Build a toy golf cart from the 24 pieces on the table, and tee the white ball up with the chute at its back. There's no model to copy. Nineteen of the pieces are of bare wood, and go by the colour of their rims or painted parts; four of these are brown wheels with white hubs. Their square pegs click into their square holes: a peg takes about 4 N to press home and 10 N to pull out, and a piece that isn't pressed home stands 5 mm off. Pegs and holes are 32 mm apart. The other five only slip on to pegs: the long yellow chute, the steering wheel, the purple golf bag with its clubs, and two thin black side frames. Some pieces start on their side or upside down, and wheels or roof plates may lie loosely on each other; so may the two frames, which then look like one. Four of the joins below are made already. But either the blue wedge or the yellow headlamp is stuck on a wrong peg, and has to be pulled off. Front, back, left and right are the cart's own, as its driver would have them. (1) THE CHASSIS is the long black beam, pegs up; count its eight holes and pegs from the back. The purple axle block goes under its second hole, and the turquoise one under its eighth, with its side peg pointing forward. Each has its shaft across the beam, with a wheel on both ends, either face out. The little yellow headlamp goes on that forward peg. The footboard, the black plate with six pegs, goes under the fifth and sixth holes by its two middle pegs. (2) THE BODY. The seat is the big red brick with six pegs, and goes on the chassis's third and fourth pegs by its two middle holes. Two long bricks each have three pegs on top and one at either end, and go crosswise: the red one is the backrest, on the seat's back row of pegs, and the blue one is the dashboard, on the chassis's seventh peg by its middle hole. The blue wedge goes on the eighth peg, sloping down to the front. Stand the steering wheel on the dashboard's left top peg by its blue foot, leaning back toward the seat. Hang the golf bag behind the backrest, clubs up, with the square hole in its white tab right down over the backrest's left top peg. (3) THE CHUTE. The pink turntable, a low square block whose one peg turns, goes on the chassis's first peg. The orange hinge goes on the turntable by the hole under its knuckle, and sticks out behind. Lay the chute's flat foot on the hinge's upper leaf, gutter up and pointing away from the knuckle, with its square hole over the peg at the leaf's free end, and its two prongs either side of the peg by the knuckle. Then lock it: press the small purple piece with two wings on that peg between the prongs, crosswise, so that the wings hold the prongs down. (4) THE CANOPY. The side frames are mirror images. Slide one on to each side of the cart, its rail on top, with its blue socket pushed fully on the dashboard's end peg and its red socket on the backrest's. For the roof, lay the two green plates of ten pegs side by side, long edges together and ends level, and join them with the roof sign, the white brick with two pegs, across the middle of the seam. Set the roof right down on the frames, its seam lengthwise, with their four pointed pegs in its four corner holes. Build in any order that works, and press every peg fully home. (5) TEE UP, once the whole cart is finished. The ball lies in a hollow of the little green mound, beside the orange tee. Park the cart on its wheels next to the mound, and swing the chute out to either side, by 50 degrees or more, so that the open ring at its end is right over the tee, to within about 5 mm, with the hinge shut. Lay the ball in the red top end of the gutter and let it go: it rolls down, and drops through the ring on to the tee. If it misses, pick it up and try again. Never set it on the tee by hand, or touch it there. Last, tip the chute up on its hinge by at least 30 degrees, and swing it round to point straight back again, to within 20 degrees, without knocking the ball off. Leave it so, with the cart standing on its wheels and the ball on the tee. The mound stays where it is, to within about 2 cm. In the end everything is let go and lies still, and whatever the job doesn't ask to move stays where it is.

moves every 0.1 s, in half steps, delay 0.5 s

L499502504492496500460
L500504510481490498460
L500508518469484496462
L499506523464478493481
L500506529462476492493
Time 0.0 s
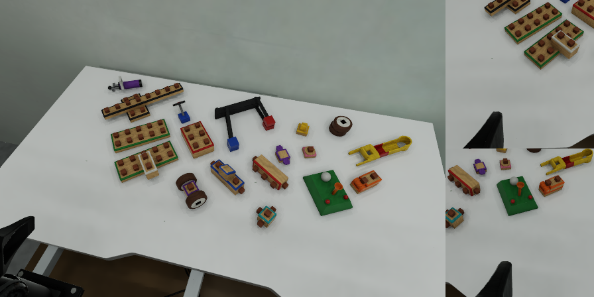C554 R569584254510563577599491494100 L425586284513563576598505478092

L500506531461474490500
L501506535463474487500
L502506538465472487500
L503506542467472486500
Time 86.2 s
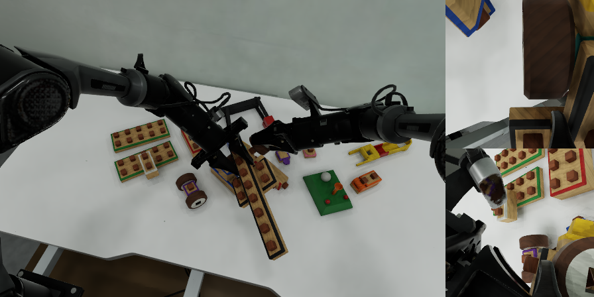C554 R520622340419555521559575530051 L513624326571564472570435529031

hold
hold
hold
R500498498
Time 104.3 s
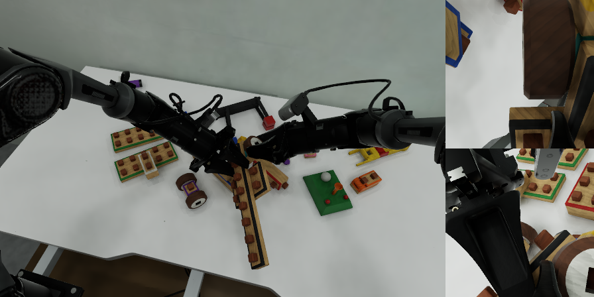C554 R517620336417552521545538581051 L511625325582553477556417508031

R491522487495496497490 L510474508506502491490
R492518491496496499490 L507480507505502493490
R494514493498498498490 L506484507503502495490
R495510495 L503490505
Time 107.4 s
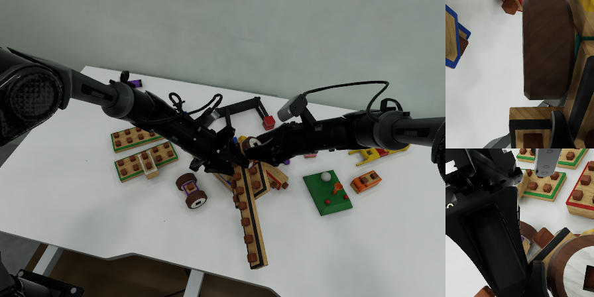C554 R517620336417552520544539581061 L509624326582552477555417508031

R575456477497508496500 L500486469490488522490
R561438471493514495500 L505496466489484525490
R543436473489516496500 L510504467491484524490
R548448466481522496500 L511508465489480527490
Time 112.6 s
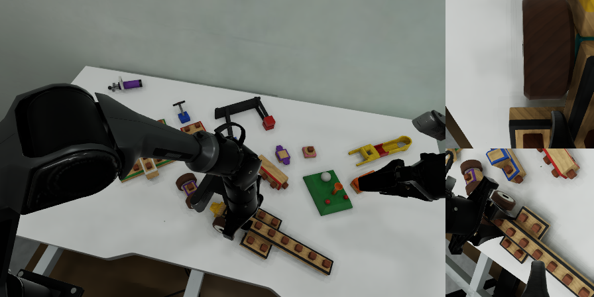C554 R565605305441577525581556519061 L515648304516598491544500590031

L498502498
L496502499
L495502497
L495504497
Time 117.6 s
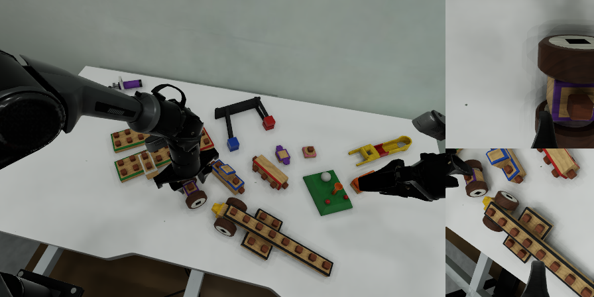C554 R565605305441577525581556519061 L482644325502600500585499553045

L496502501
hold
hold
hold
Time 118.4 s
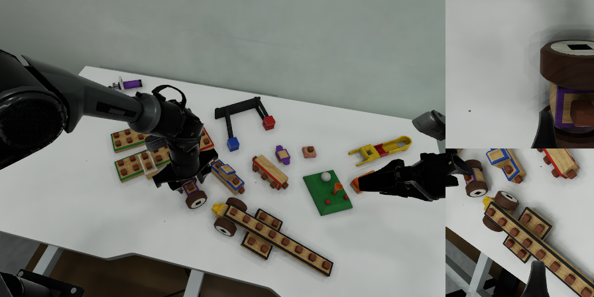C554 R565605305441577525581556519061 L481645325500600500586500551045

L502524502
L502520502
L502518502
L500518502
L500518500
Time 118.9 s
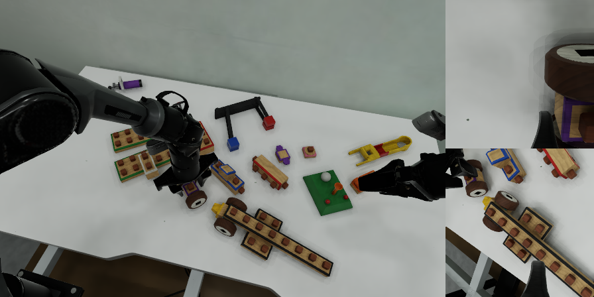C554 R565605305441577525581556519061 L481650325500600499586500551045

L502512500
L502506500
hold
hold
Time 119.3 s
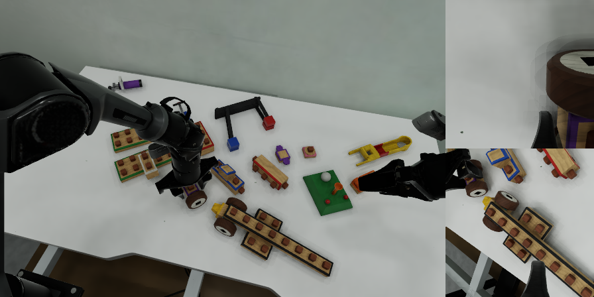C554 R565605305441577525581556519061 L481653325500600500586500550045

hold
L502500500502498500460
L500500500502498500460
L500500500500500500470
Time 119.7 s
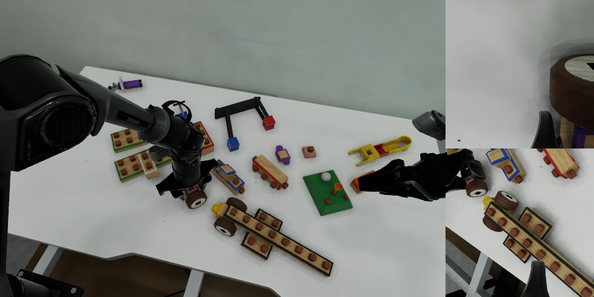C554 R565605305441577525581556519061 L481654325500600500586500551045

L498500500500500500470
L500500500500502500470
hold
hold
hold
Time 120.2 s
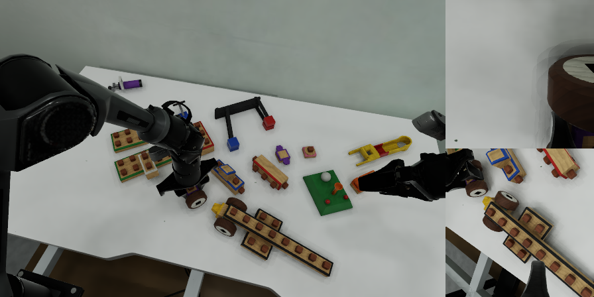C554 R565605305441577525581556519061 L481654325500600500585500552031

hold
R493488506493506504530 L500472500
R484476513487512507530 L500444498
R478472521480518510516 L509420504503504495490
R474476522478518511500 L520408508507506493490
R473482520476518511500 L526410509509508492490
R471488520474518511500 L544414514512514487490
R470490522472520512500 L559418517515518483490
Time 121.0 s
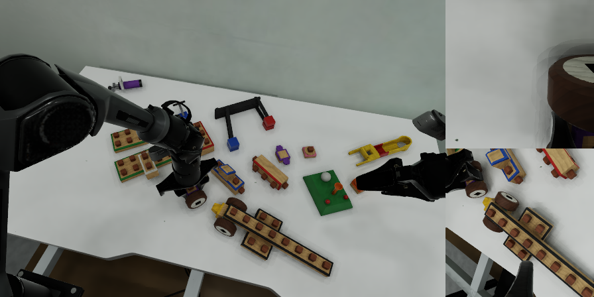C554 R565604306441577526581557514089 L481652325500600500586499551031

R473492520476518511500 L557430517515518483490
R472494522474520511500 L565434519518520480490
R466494525470522512500 L574436522520522478490
R473494520478518511500 L560448516516516480490
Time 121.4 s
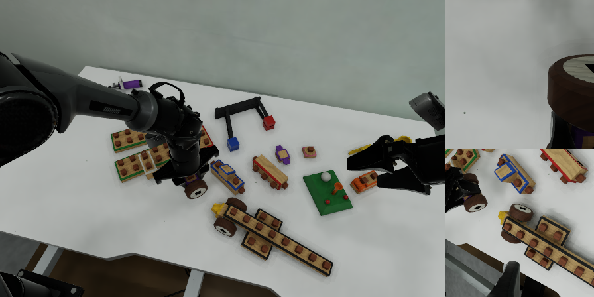C554 R560600310439576524578563497091 L484639327504600505588494547031

R470494522476520513500 L568448521520518478490
R467494527472522514500 L577446525521522475490
R460494533467528517500 L590442529527528470490
R458494533465530517500 L594442530528528468490
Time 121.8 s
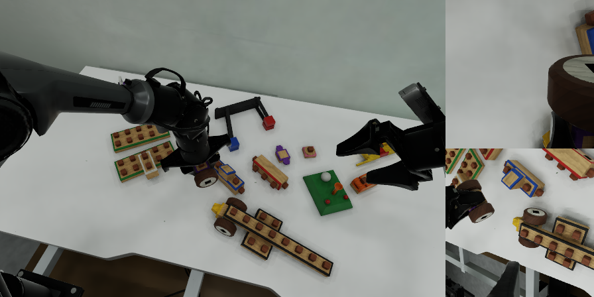C554 R556600314438576520572566476091 L493630330513598513593483533031

R458496533465530517500 L594446530528528468490
R458496533465530519500 L594446530528528468490
R456498535465530519500 L594452530527528470490
R456498535465530517500 L592460528527528470490
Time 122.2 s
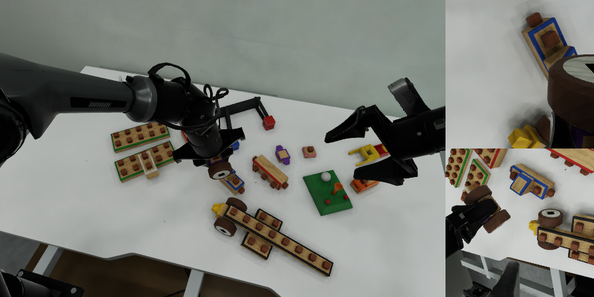C554 R551600319435574518562565456091 L503625333526594521594470518031

R456500535465530517500 L565468519518518478490
R458502533465532517500 L539474512511510485490
R458504535467532517500 L524478507504502491490
R459508537467532517500 L518480507503500493490
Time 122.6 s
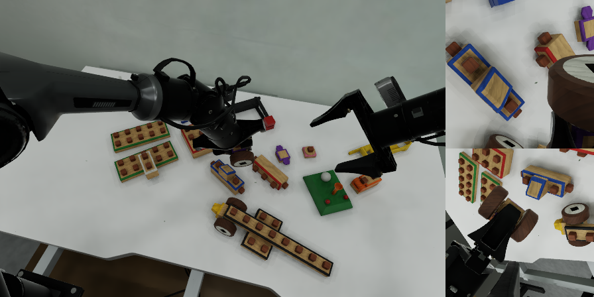C554 R545600325431571516547559434091 L515620338544586527590456497031

R459512541467532517500 L518480507503498493490
R459516541467532517500 L515482505503498493490
R471512528478522511500 L513486503501498494490
R475516519487514507500 L509490502
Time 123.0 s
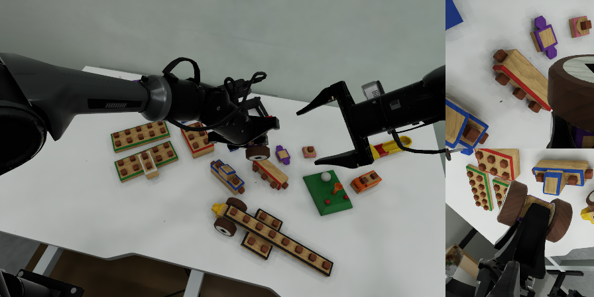C554 R539601329428568514531549419091 L520619339550582528587452489031

R477518515495508503500 L504492501
R477520515496506503500 L502496502
R478518513496506503500
R480516510496504501500
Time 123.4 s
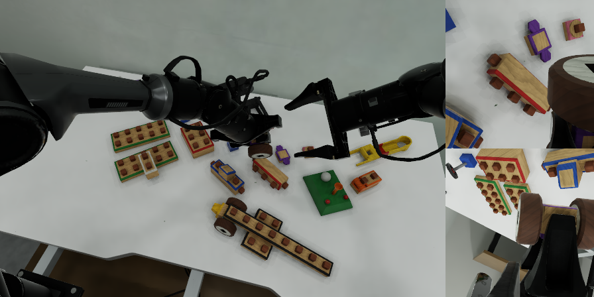C554 R533604334425564514513535407091 L522618340551581529586450488031

R481514508496504501500
R483512508
R486512509496504503500
R486512509
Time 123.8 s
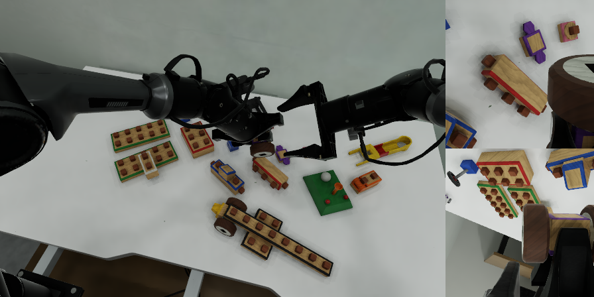C554 R530607336424564515509533406091 L522617340552580529585449489031

R487508509
R491502506
R493498506
R495496505
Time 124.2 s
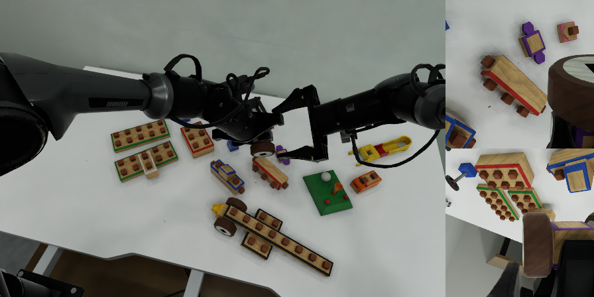C554 R528610337424564515507532405091 L522617340552580529585449489031

R495496505
R495498505
R496498503
hold
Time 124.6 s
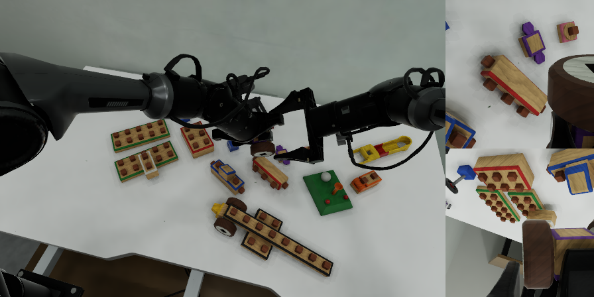C554 R527611337424563515506531405091 L522617340552580529585449489031

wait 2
R487508505
R477516507
R475518507
R478516504
R483514506
R487512505
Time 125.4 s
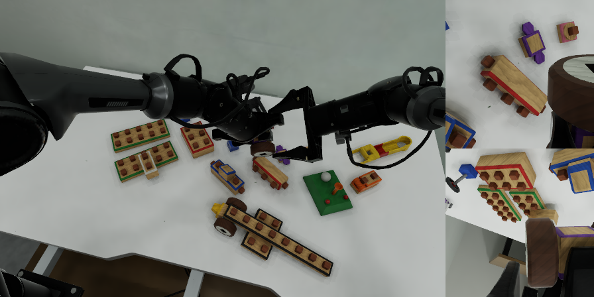C554 R526611338424563516506531405091 L522617340552580529585449489031

R486512503
R488510502
R486510503
R490508502
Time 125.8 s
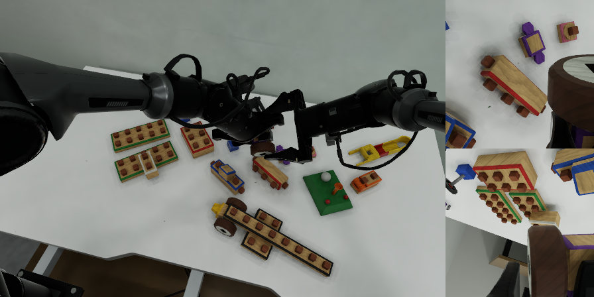C554 R522614339424563515506530405091 L522617340552580529585449489031

R494504501
hold
hold
hold
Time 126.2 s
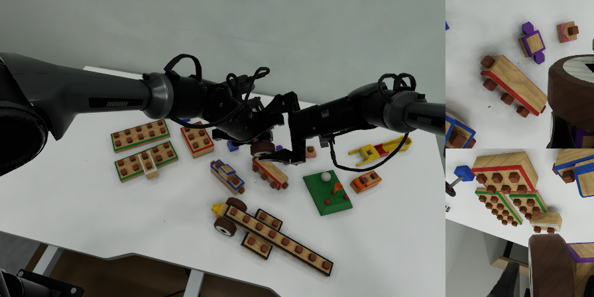C554 R520616339424563515505530405091 L522617340552580529585449489031

R502500500502498498460
R500500500502498498460
R500500500502498498460
R502500500502498498460
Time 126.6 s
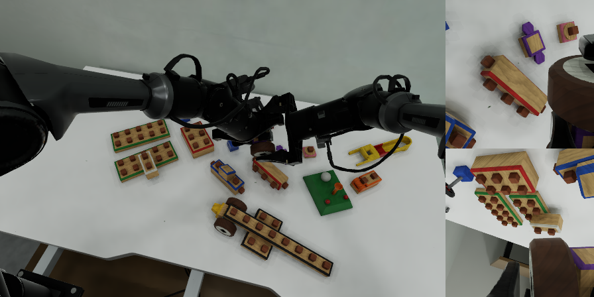C554 R519617339424563516505530405091 L522617340552580529585449489031

R500500500502498498460
R500500500502498500460
hold
hold
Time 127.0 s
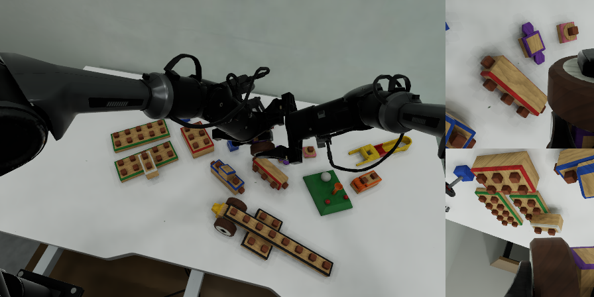C554 R519616339424563516506530405076 L522617340552580529585449489031

hold
hold
L500500498500500500514
L500500498500500500511
L500502498500500500508
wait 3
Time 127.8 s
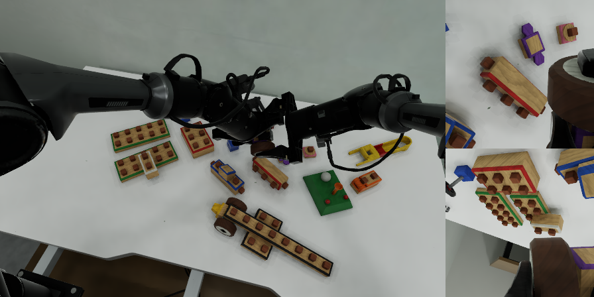C554 R519616339424563516506531405075 L522617340552580530585449489032

hold
hold
hold
hold
